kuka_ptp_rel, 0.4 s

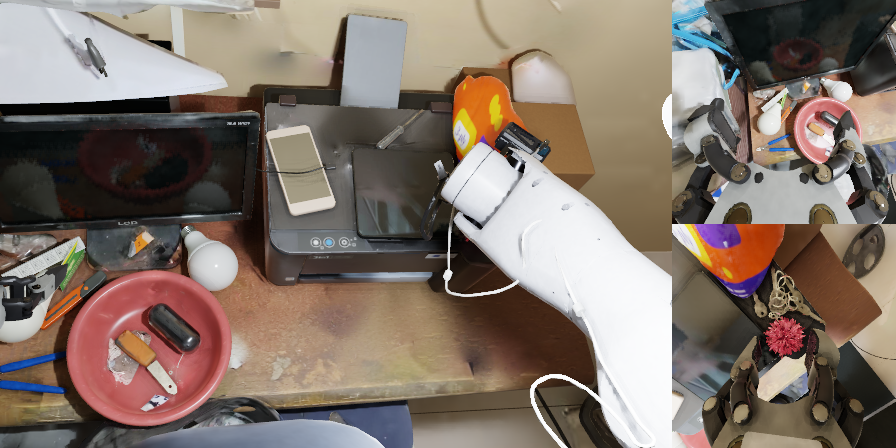R joints 52 -71 -80 -82 99 42 14, 553 -382 230, 32 -34 -88, -67 -74 4, 58. L joints 69 -54 -86 -135 56 21 -80, 461 244 305, 82 -12 -56, -15 -99 -1, 121. Camera 144 5 1037, 44 -18 -88, -8 -98 16

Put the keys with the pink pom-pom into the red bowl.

R: PTP_REL {A1 -0.89, A2 -1.34, A3 -1.44, A4 0.29, A5 1.73, A6 -1.53, A7 -0.74}
R: GRIP(58.2)
